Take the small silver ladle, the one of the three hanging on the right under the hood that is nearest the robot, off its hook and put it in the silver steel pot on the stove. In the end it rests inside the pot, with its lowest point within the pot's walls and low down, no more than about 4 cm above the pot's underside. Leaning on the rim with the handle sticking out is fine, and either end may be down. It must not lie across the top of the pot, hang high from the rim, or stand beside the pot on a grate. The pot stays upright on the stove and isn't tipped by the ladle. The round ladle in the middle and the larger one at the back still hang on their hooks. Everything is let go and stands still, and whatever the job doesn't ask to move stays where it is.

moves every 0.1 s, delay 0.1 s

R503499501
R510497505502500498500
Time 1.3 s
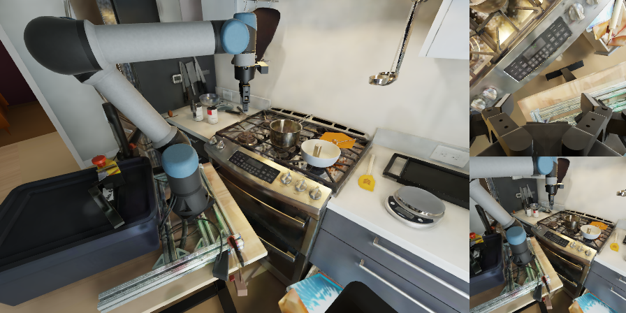C535 R508569438498600499507500400085

R523494510504501495500
R539489517507501492500
R556483523510501489500
R573477528513501486500
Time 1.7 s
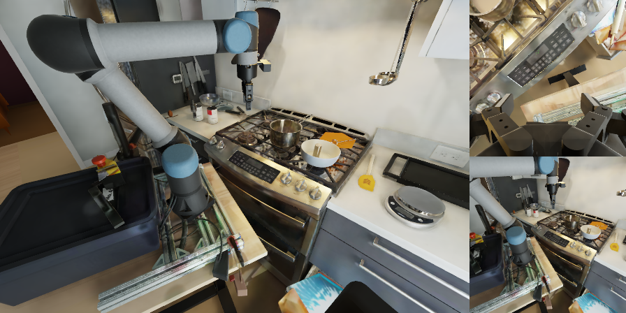C535 R513568441502600502507502400085

R589471532516501482500
R603464534518500479500
R615457534519499475500
R625450532520499472500
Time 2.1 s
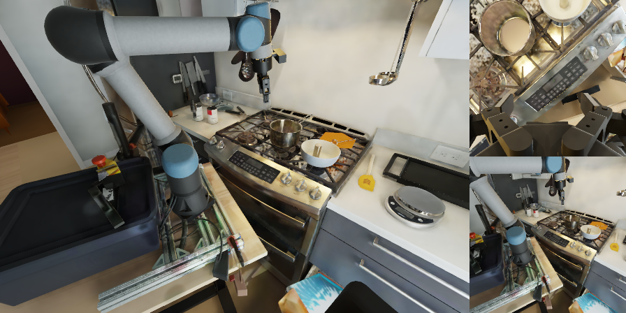C535 R536560449518597517507516402085

R598460523515499478500
R602456520515498476500
R607451517515497473500
R618443514516496469500
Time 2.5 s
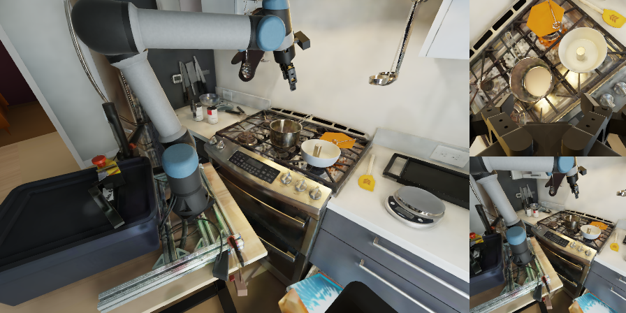C535 R562549456538588530513527405085

R595453509513497475500
R598449505512496472500
R599446500511496470500
R605440495511495465500
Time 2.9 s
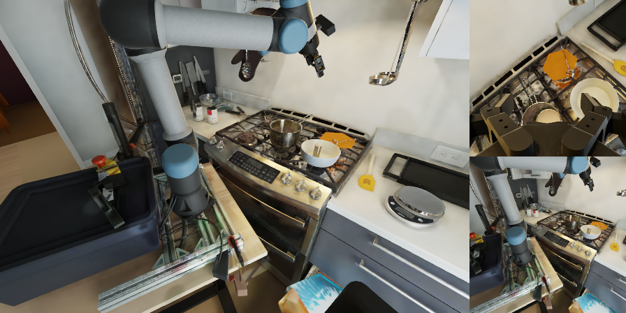C535 R584538458554574540522534408085

R606436489510494462500
R602436484509493460500
R593440479506493460500
R583445475504493461500
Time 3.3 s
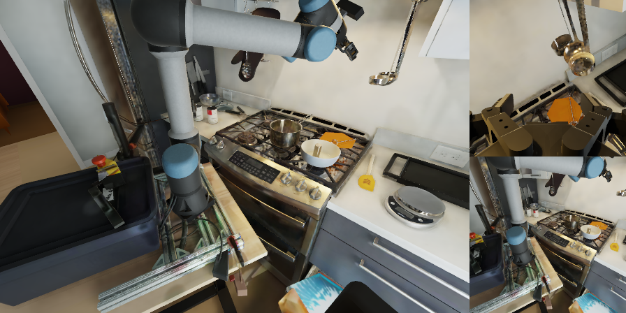C535 R613521456573547550539532413085

R571452473502493462500
R560460471500494464500
R550467471499494466500
R540475473498495470500
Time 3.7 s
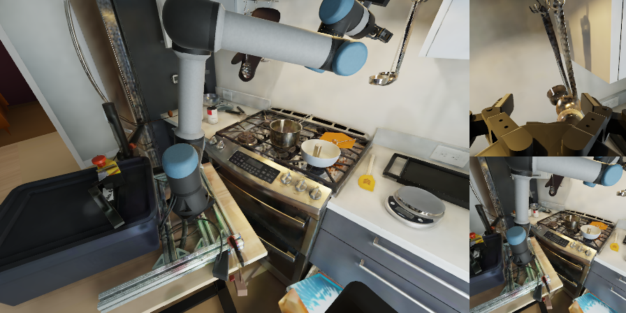C535 R628510451580525554550521416085

R532481475497496473500
R525487478497497478500
R518491482497497482500
R513495487498498487500
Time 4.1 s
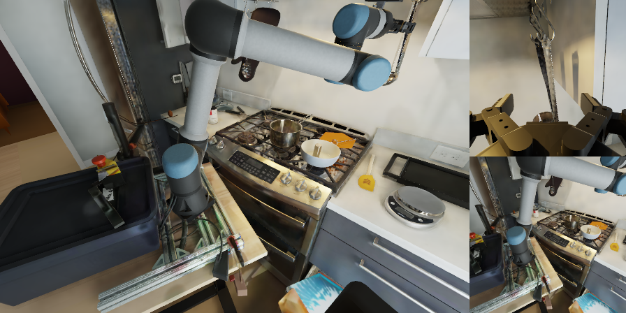C535 R637503444582505557557505418085

R508498491498499492500
R505501494499499496500
R503502496
R502502498
